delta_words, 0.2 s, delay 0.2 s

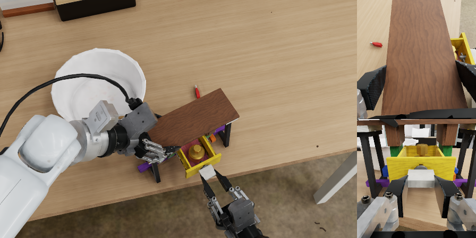R 68 925 326, -49 7 87, 87 2 49, 32. L -19 865 403, 67 64 37, 48 0 -88, 82. Camera 1010, 0 89 45, 100 0 0

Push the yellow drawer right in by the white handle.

R left 11 up 1 away 20 tipaway 0 close 32 L down 8 near 4 tipnear 1 close 41
